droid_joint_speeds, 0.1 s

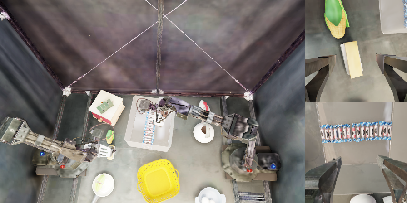R joints -24 20 -14 5 69 -18, 192 4 182, 3 26 -96, 99 -13 -1, 62. L joints -14 -32 65 38 49 -117, 44 263 86, 36 -32 -87, -21 -94 26, 62. Camera -220 12 1243, 43 1 -90, 2 -100 0

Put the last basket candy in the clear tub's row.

done
